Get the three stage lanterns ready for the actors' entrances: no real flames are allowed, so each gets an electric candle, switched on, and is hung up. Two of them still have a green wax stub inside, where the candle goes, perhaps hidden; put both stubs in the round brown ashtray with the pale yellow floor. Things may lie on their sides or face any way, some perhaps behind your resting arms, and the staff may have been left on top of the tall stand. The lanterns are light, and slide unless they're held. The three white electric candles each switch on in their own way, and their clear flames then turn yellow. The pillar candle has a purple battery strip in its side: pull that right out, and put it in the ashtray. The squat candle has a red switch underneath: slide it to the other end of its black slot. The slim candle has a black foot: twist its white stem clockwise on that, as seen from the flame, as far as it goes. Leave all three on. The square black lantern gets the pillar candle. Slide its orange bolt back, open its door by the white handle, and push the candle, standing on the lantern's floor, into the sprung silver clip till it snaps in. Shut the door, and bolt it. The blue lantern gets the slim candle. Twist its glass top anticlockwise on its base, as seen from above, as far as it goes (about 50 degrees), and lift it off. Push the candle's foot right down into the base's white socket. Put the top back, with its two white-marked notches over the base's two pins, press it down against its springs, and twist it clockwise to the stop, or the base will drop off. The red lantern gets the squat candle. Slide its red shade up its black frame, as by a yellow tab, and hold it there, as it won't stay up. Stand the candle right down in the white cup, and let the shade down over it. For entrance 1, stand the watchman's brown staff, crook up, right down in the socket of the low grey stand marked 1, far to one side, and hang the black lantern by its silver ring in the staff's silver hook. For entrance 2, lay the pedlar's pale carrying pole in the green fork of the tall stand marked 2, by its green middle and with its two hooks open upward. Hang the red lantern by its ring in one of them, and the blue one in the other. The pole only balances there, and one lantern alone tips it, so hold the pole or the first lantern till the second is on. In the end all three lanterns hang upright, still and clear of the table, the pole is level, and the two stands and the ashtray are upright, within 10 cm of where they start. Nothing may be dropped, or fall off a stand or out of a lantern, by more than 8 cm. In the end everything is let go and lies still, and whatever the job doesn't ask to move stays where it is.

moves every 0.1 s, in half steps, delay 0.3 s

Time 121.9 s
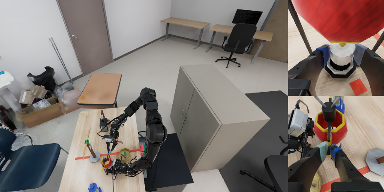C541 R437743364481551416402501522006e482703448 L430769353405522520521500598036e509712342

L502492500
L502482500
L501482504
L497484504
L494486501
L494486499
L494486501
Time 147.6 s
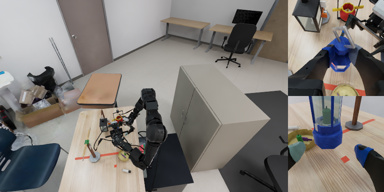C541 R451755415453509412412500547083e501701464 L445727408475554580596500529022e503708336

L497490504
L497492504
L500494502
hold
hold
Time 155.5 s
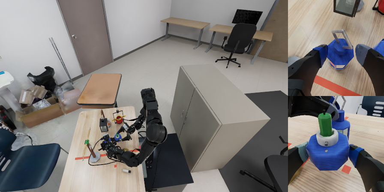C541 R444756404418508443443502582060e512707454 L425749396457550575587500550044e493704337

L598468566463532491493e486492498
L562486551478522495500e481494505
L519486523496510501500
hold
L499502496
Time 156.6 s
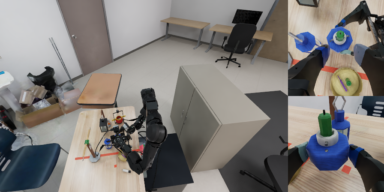C541 R444756404418508443443502582060e512707454 L447740400476570567595502532038e498703328

L496522518500502500469
L503508508500502500468
L501498504500502500482e491492495
L500500502500500500491e491492495
L499498504502500500492
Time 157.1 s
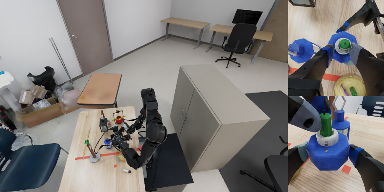C541 R444756404418508443443502582060e512707454 L444747406479572567596502528020e494704334

L499498504502500500492
hold
hold
L502474500
L502448498
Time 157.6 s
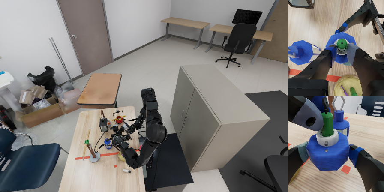C541 R444756404418508444444503583060e512707454 L444747407479572566596502527016e493703333

L509456463511484512490
L516482426519466521490
L536536398518454513490
L545558403521452507490
L551578424520448503490
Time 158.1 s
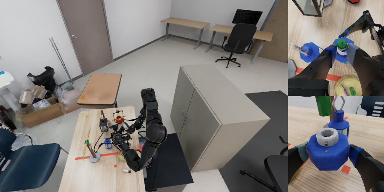C541 R444756404418508444444502583060e512707454 L444738405473567569595505532015e495702330

L556594445518444500490
L548598472512458498490
L536594491507476495490
L512566498502490498490
L506548497
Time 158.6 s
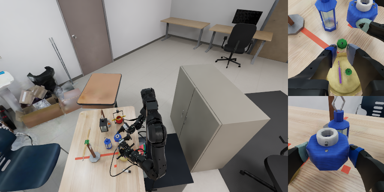C541 R444756404418508444444502583060e512707454 L454755383435550558568502574015e521702321

L504530499e502510518
L502518502e502508514
L498508500500498498516
L504506501498500498516
L504506501498500498512
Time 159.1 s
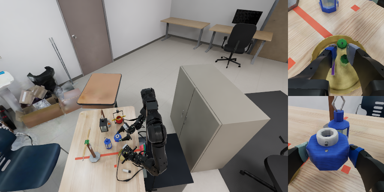C541 R444756404418508444444502583060e512707454 L456767382431549554562501578015e524707327

L504506501
L504506501
L504504501
L504504501
hold
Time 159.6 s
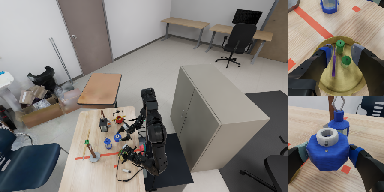C541 R444756404418508444444502583060e512707454 L456767382431549554562501579030e524707328

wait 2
L500466498500500498500
L499430496499498494500
L492436471490490470500
L491468446479486447500
L493484434474484436500
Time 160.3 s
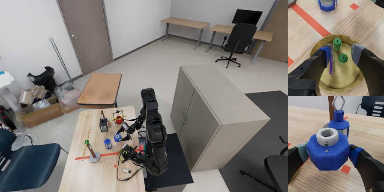C541 R444756404418508444444502583060e512707454 L457767382433552553562500578030e525707327

L485486429472482436500
L492494426469482433505
L494502423467480433505
L498512427467480433505e416504527
L502520428465480433500
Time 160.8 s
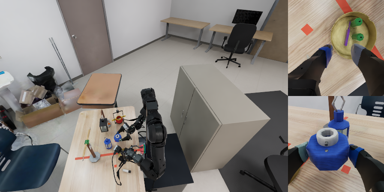C541 R444756404418508444444502583060e512707454 L459762367469590530546487588031e518702321

L504524440466480439500
L505524448467482445500
L502514470480490467500
L496502485493496491500
L496498497
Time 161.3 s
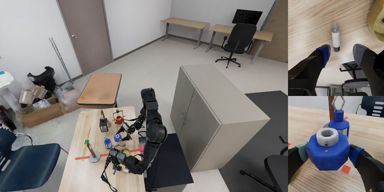C541 R444756404418508444444502583060e512707454 L462767350524597500524494597036e498703328

hold
hold
L496500497
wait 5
L508520499
L516542500
L526550502502500500500
L530550504
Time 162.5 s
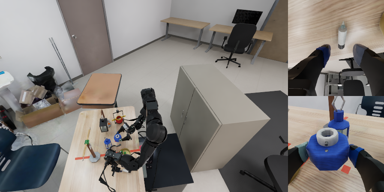C541 R444756404418508444444502583060e512707454 L462768347533594495521498598036e492701332

L518528502502502498471
L510510503500502498471e495494495
L501502504500500500483e493492493
L500502502500500500492
L500502500500500500492
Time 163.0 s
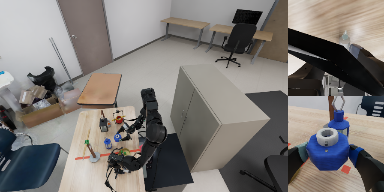C541 R444756404418508444444502583060e512707454 L465777347532595496521497598020e494703333

L502502500500500500492
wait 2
L497480504502500502490
L497462506501500504490
L491438535514510528490
L485426567527520552490
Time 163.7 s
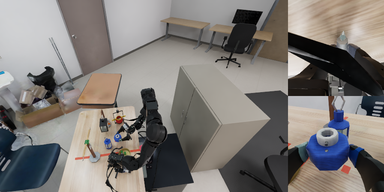C541 R444756404418508444444502583060e512707454 L465777347531595497522496597015e494702331

L480416590536528563490e556480441
L474408599537530566490e547482454
L472408599538530564490
L472412601538530562490
L466414600538530560490
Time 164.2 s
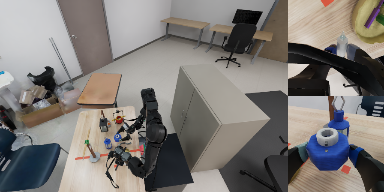C541 R444756404418508444444502583060e512707454 L459761359495599512536491593015e503700321

L466418604539530558490
L465430606539532558490
L469440609541534556490
L482470604539534552490
L489498595538532550490e499534550
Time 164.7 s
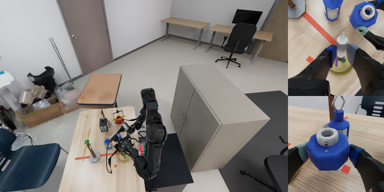C541 R444756404418508444444502583060e512707454 L448738384451572549565492576015e509700319

L500530557521520525490e503528541
L504546519506506503490
L502528500
L504514501
L505502505
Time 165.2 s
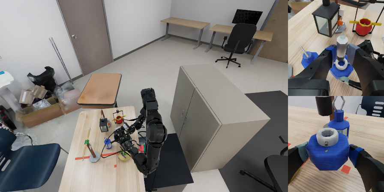C541 R444756404418508444444502583060e512707454 L444733406446532578582503557015e509706327

L505500505
L505500505
L503502505
L504502503
hold
hold
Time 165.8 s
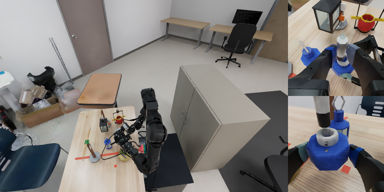C541 R444756404418508444444502583060e512707454 L443736405445533577582503557015e509706328

hold
L498508500510502485490
L496514499520504472490
L487514492518500474490
L481506489513498482490
L485506490505498491490
L485508490
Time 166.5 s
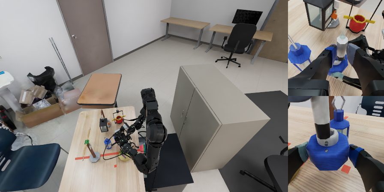C541 R444757404418509444444502583060e512707454 L445738407453532582583486554015e509706328

L489506492495500503490
L493506493493500505490
L500504498488498515490
L506504503485498522490
L503506505487498520490
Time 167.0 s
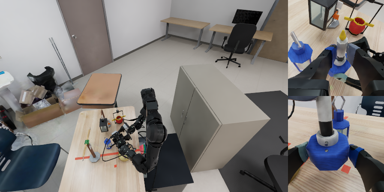C541 R444757404418508444444502583060e512707454 L443739405454531583582480553015e507706329

L503508505492498515490
L500508500495498507490
L498510498
L496506497
L498504498
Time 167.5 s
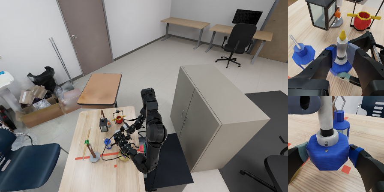C541 R444756404418508444444502582060e512707454 L444740406450533580584497554015e508707329

L498504498
L498504498
hold
L498502498
hold
L498504498
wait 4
R500498498498496500490 L498500498500504500490
R500498498498490502490 L500500500500510500490
R500498498500478502490 L500500502500522500490
R499498496500470502490 L500498500502530500490
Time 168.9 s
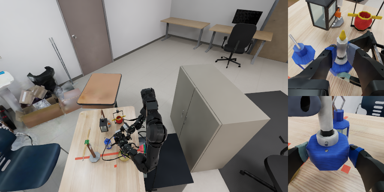C541 R444757405418509444444503583060e512707455 L444741407449532580584498554015e507707330

R497496495500464502490 L498498498502534500490
R499496494500460502490 L500498498500538498490
R500496498502458502490 L500498500498540500490
R498496498500462502490 L500500498498538500490
R498498498500470502490 L500502498498528500490
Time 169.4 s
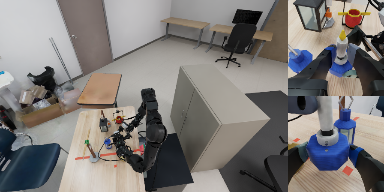C541 R445757404431508428428504569060e506706457 L444741407468532589594497535017e501705329

R496498499500480502490 L499502496498518500490e461478505
R498498498500490500490 L500500498500510498490e474482500
R499498496
hold
hold
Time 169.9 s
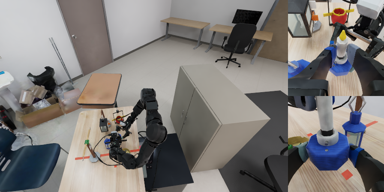C541 R445757405451508413413502550060e497705457 L444741407489532594599498512016e491701331

hold
hold
hold
L502500500500502500522
L502500500500502500522
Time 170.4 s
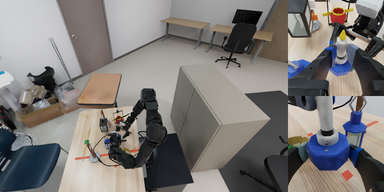C541 R445757404452508413413502549060e497705456 L444741407491532594599497511016e490700331

L500498502502500500516
R499506504 L497494504
R499506504 L502482470502498500500
R500506502 L507468436500496502500
R500504502 L516448440487474504500
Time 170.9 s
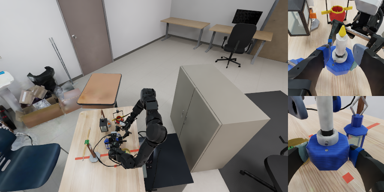C541 R445756404453507412412502548060e496705457 L445742407492533594599497510036e490699330

L525426467479454505500
L491456475480450501507
L450496467476448495507
L415550472483466494506
L405586485493486491500
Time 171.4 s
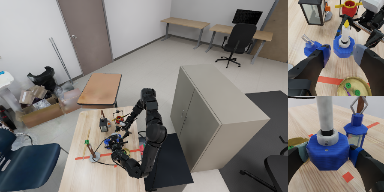C541 R445756404453507412412502548060e496705456 L445734395472542586595501531037e498695319

L431568505499496494500
L460542509
L486514512
L497504508
hold
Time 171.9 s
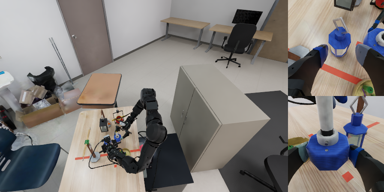C541 R445756404453507412412502548060e496705456 L429746390458553574587500550044e493698325

hold
L490510517
L479520534500498500500
L478524541
L479522535500496500500
L486514516500496500466
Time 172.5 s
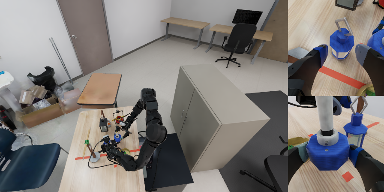C541 R445756404453507412412502548060e496705456 L426749394458553574587500550044e491699329

L495504505500498502466
L498500500500500502479
L500500502500500500488
L500498502500500500489
L498498500500500500489
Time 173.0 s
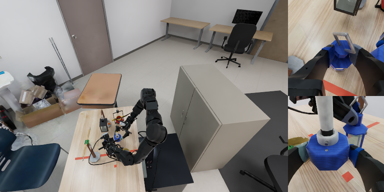C541 R445756404453507412412502548060e497705457 L423752400457553573586499551022e487701337

R500486500500524500490 L498464500
R502472500502550500490 L498428500502498500490
R517460496498558500490 L492382499506494501490
R516458498496558499490 L492358501508494501490
R508470499496534499490 L497342504508494501490
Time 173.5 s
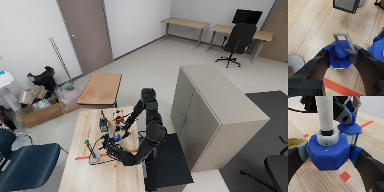C541 R443755404442509419419501558060e500705458 L424750399458555572586499551022e488700335

R509486495496510499490 L501338506508494501490
L512338514508494503490e487482492
L518340517505492505490e479484503
L540350530503492505490
L557354544503490506490
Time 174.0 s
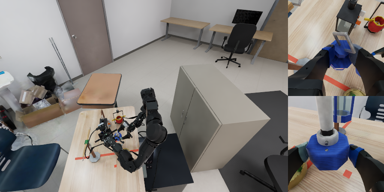C541 R446750404421509440440502580060e514704460 L424717398454554571582494557022e487694326

L574422546501492508490
L581484539497494510490
L571538524494498503490
L552550515495500503490
L527542508e530534504
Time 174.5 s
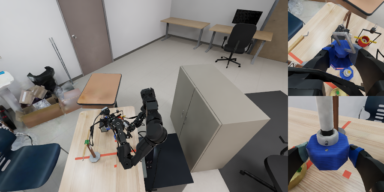C541 R445750404420508440440502580060e514704460 L432688404445551566575497566022e481690328

L514534504e528528504
L502514500
hold
hold
L500496502
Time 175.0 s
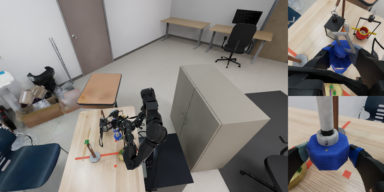C541 R446749404420508440440502580060e514704460 L443699407443553562574501567022e487696329

L500496502
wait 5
L500516498503500494490
L501532496505502491490
L503558494501500490490
L503572496
L506568499
L506560499
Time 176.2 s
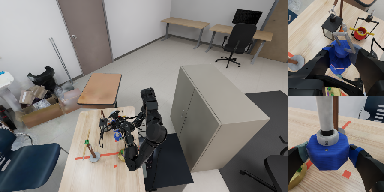C541 R446749404420508440440502580060e514704460 L443702408444552565575497567022e490698328

L504532501
L504514499
L504504501
L502504500
L504504501
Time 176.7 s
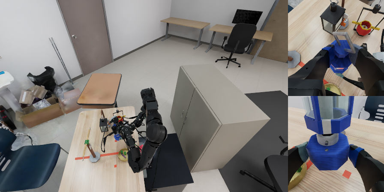C541 R446749404420508440440502580060e514704460 L443714407445553564574496567022e496701327

L504502501
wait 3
L509506491507502505490
L517510482515502512490
L521516477515500512490
L519510482515500510490
L511508491509500505490
L503510496
L495508503
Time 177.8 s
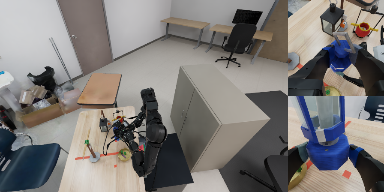C541 R446749404420508440440502580060e514704460 L446716404442543569575496566022e503701322

L493504507
L491504505
L493502505
L491502509493500495490
L488502515487500490490
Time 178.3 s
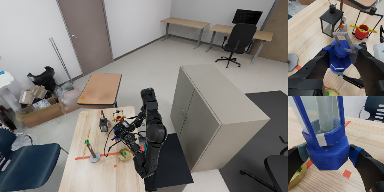C541 R446750404420509440440502580060e514704460 L447717404441540570575495566022e505701321

L488500516485500488490
L488500515485500488490
L493502507491502495490
L498506502
L500510498
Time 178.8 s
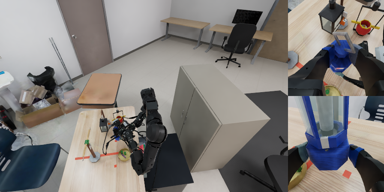C541 R446749404420508440440502580060e514704460 L445718406444550566575496566022e500702325

L500510500
L500508502
L502510500
L500508500
L502506500
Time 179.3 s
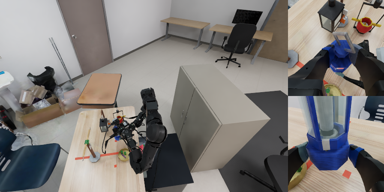C541 R446749404420508440440502580060e514704460 L444719407445552565575497566022e498702326

L502506500
L502504500
L500504500
L500504500
L500504500
L500504500
L500504498
hold
R500498498498494500490 L500502500500504498490
R500498498498488500490 L502502500500510498490
R498496498498478502490 L500500500500520500490
R494494497499472504490 L500498500500528500490
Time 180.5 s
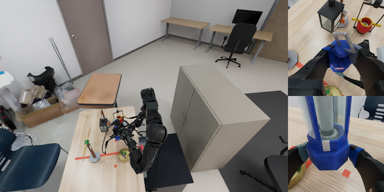C541 R446750404420509440440502580060e514704461 L444720407445552566576497565022e498701326

R494494497499466504490 L500498500502534500490
R494494497498462502490 L498498498500538502490
R492494497498462502490 L498498498500536500490
R490492499497466504490 L498498500500536500490
R490494499499474504490 L496498497500528502490
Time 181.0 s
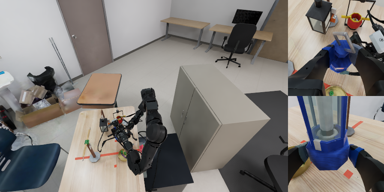C541 R447750405433509426426502567060e509702463 L445720408460552575587496549022e496699324

R490496501500482502490 L497502495498518502490
R494496501498492500490 L498492498498504502490
R496494497 L504484501498496500490
R496496497 L504486501
R496500499 L502490498
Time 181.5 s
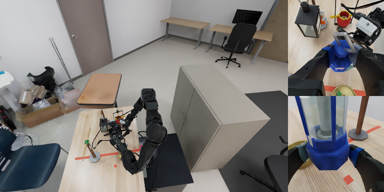C541 R446750404456509411410502544060e499701463 L445720408480551583596495526022e491695323

R494502501 L500492500
R494502501 L500492500
R494502501 L500492500
R496502501 L500492500
L502494502
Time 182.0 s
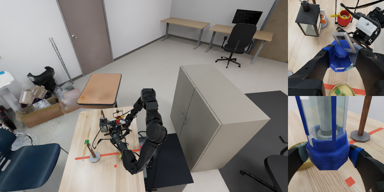C541 R447749404458507410409502542060e499701463 L445719408479553582596495528022e491695323

L502494502
L502496502
L502496502
L502498502
L504498503
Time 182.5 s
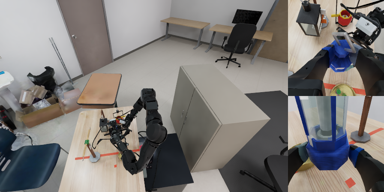C541 R447749403458507410409503542060e499701463 L445719407478553582596496528022e491695323

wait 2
R500500502502500500525
R500500502502500500525
R502500498500498502517
R505502497 L494502497
R517500526 L494502497
R531496553 L496502497
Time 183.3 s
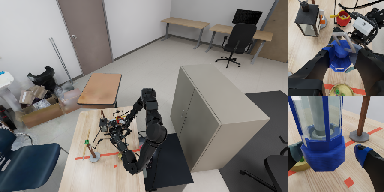C541 R446749404457507410410503543082e499701463 L446719408479553582596495528022e491695323

R535500565 L496502497
R536504559
R521494555505520491496
R508490558511540481500
R506474561509554477490
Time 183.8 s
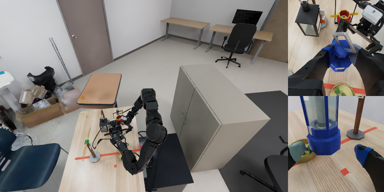C541 R449747413457505410410501544083e501698468 L445719407479553582596495528022e491695323

R505468565509562475492
R509468570509564475488
R507466568509562475492
R507468566509562475489
R505466565509564475492
